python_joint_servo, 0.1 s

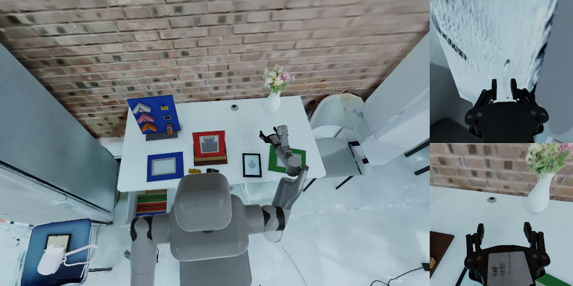R joints -5 14 32 -124 3 49 44, 465 -343 220, 94 21 -28, 22 -98 1, 70. L joints 53 10 -13 -62 -92 17 -53, 53 352 -198, 89 0 -46, 46 0 89, 25. Camera -121 -28 1220, 47 -2 -88, -7 -100 -1
right.servo_j([-0.080, 0.241, 0.556, -2.170, 0.053, 0.853, 0.769])
right.gripper.move(0.070)
left.servo_j([0.918, 0.177, -0.222, -1.083, -1.599, 0.292, -0.923])
left.gripper.move(0.025)

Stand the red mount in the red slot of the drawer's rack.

left.servo_j([0.990, 0.177, -0.208, -1.135, -1.557, 0.269, -0.964])
left.gripper.move(0.026)
